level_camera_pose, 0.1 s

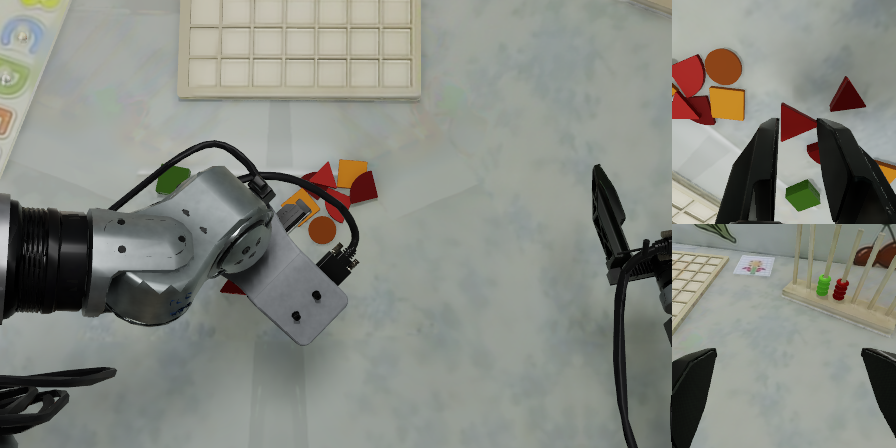R 241 576 117, -16 32 94, 99 1 17, 82. L -69 639 63, 4 100 -2, -71 2 -71, 21. Camera 686, 0 99 13, 100 0 0
R560644279484532594599501517082 L483660266504600498429502429021

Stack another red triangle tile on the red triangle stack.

L480660261505600498420503440009
